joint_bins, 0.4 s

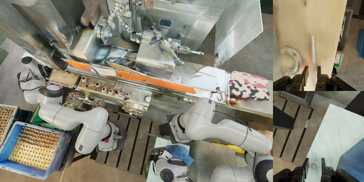R joints 54 -75 114 -153 97 115 83, -225 -73 -41, 14 0 -99, 3 -100 1, 28. L joints -117 -81 140 -48 55 133 131, 607 902 -25, 16 23 -96, -95 29 -9, 22. Camera -44 52 1059, 33 -2 -94, -10 -99 -2

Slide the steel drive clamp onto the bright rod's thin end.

128 128 128 128 128 128 128 80 128 128 128 127 128 128 127 60
